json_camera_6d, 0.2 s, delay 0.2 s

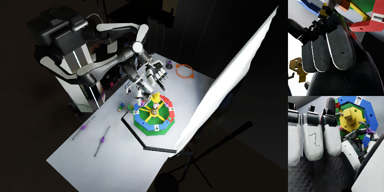R 84 -53 816, -9 97 -24, -64 -24 -73, 91, tips 35 125 70, 36 9 77, 23 74 8, 39 72 -5, 53 72 -17. L -13 54 963, 6 87 -49, 87 20 45, 13, tips 31 -92 69, 31 -52 72, 20 -74 9, 32 -73 -5, 47 -73 -20. Camera 1024, 0 -54 -84
{"right": {"position": [0.084, -0.053, 0.816], "rotation": [0.764, -0.090, -0.639, -0.640, -0.238, -0.731], "gripper": 0.091, "thumb": [0.035, 0.125, 0.070], "index": [0.036, 0.009, 0.077], "middle": [0.023, 0.074, 0.008], "ring": [0.039, 0.072, -0.005], "little": [0.053, 0.072, -0.017]}, "left": {"position": [-0.013, 0.054, 0.963], "rotation": [-0.490, 0.452, 0.745, 0.870, 0.196, 0.453], "gripper": 0.013, "thumb": [0.031, -0.092, 0.069], "index": [0.031, -0.052, 0.072], "middle": [0.020, -0.074, 0.009], "ring": [0.032, -0.073, -0.005], "little": [0.047, -0.073, -0.020]}}

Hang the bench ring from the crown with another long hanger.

{"right": {"position": [0.084, -0.052, 0.816], "rotation": [0.764, -0.089, -0.639, -0.639, -0.239, -0.731], "gripper": 0.095, "thumb": [0.035, 0.125, 0.070], "index": [0.036, 0.009, 0.077], "middle": [0.023, 0.074, 0.008], "ring": [0.039, 0.072, -0.005], "little": [0.053, 0.072, -0.017]}, "left": {"position": [-0.013, 0.056, 0.966], "rotation": [-0.491, 0.447, 0.748, 0.870, 0.203, 0.450], "gripper": 0.000, "thumb": [0.031, -0.092, 0.069], "index": [0.031, -0.052, 0.072], "middle": [0.020, -0.074, 0.009], "ring": [0.032, -0.073, -0.005], "little": [0.047, -0.073, -0.020]}}
